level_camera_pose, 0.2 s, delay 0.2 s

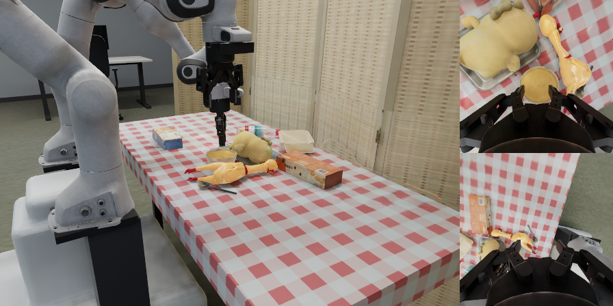R -25 197 908, 0 100 0, -75 0 -67, 80. L -30 398 1184, 7 99 -9, -3 -9 -100, 55. Camera 501, 0 35 94, 100 1 0
R494549477500600500425500433080 L493600546507599491497491400055

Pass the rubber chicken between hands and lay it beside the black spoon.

L509598534506599488526487404055
